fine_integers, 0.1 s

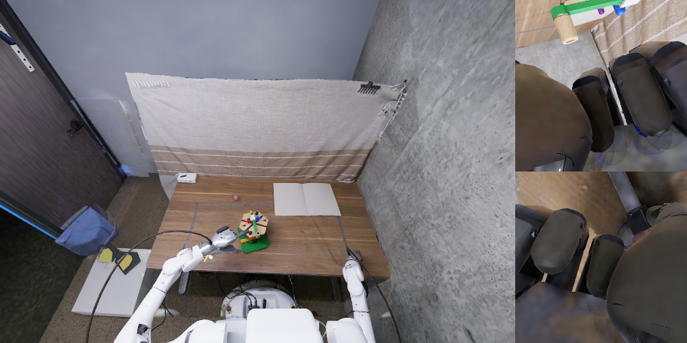R 380 -521 8, -11 -28 -95, -86 50 -5, 16, tips -12 -154 232, -8 -175 232, 4 -138 136, 28 -137 128, 36 -151 114. L 414 130 272, 25 -54 -81, 74 -43 52, 92, tips -68 119 222, -69 224 220, -24 140 124, -1 144 121, 16 150 113. Camera -42 73 1317, 67 -2 -74, -2 -100 1
37962,-52117,798,14269,-25114,2837,1619,-1157,-15449,23218,-843,-17458,23188,374,-13823,13609,2823,-13687,12774,3635,-15082,11406,41375,12983,27243,22310,11441,-272,9162,-6762,11867,22182,-6872,22379,22028,-2416,14013,12439,-75,14422,12145,1605,15042,11319

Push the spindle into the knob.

37954,-52110,793,14253,-25154,2826,0,-1157,-15449,23218,-842,-17457,23188,363,-13835,13591,2830,-13681,12786,3631,-15088,11400,41375,12978,27246,22312,11438,-267,9392,-6748,11918,22193,-6839,22308,22051,-2418,14017,12435,-75,14422,12144,1605,15042,11319
